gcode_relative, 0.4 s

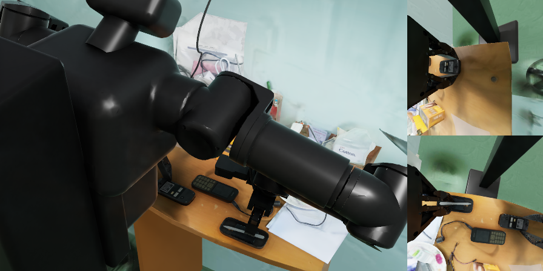R 186 -227 28, -4 16 -99, 98 20 -1, 8. L 209 63 16, 0 -44 -90, 100 -1 0, 49. Camera -557 -549 1035, 64 40 -65, 53 -85 0

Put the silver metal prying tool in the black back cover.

T1 G91 G1 X0.0 Y-0.2 Z0.0 A0.0 B0.1 C-0.1 S21.0
T2 G91 G1 X0.3 Y0.2 Z-0.1 A0.0 B0.0 C0.0 S35.4
